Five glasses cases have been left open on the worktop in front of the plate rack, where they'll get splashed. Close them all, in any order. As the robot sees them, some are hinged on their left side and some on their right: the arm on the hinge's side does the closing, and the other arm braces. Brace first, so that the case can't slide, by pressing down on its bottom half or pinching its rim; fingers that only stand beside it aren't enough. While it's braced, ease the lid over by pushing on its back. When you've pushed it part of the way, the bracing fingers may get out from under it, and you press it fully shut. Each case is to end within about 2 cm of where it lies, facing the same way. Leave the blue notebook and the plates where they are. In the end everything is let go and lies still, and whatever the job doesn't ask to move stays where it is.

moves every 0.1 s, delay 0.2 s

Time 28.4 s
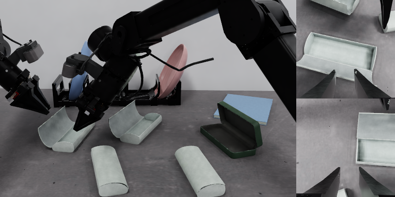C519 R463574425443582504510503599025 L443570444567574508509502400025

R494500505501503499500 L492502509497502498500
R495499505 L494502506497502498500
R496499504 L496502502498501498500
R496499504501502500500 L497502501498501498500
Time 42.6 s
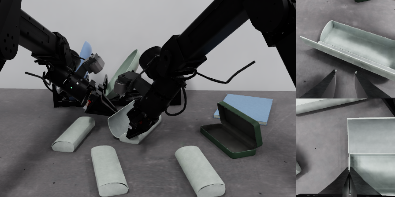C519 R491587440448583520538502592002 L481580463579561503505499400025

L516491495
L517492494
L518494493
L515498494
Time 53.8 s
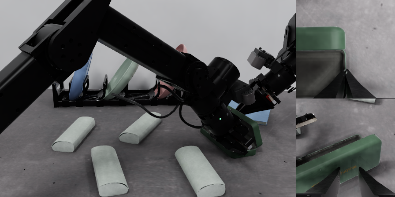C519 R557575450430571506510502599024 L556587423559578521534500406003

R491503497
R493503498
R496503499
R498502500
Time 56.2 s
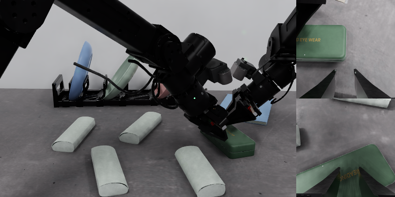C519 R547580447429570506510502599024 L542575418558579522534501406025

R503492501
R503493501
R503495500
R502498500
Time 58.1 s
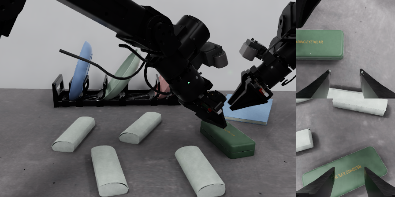C519 R552566443430571506511502599048 L538564414560577522534501406049

R509473484499499501517 L486479486499500502515
R506480487499500501506 L490486490499500502505
R502490493 L494495494
R500495497 L497498497
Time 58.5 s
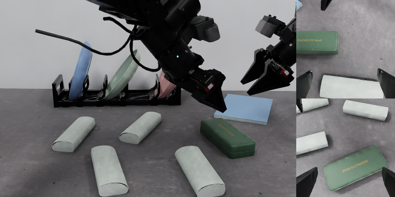C519 R557554437430571506510502599086 L533552408560577522533500406087

R499498499
R499498500
R499498500
R498499499
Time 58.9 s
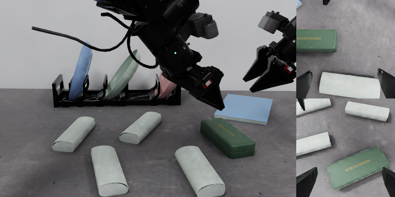C519 R558553436430571505510502599087 L532551407560577521533500406087

hold
hold
hold
hold
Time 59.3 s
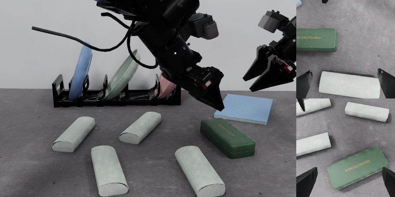C519 R558552436430571506510502599087 L532551407559578521533500406087

hold
hold
hold
hold
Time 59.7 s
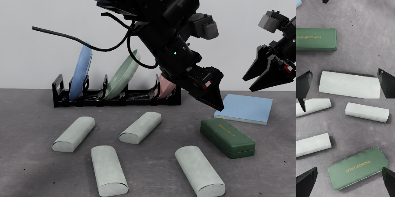C519 R558552436429571505510502599087 L532551407559578521533500406087

hold
hold
hold
hold
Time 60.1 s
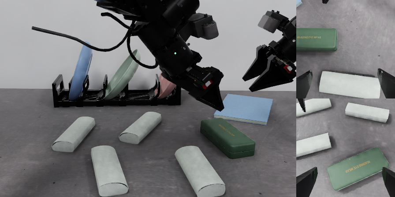C519 R558552436429571506510502599087 L532551407559578521533500406087

hold
hold
hold
hold
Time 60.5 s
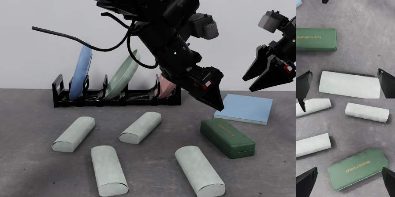C519 R558552436429571506510502599087 L532551407559578521533500406087

done
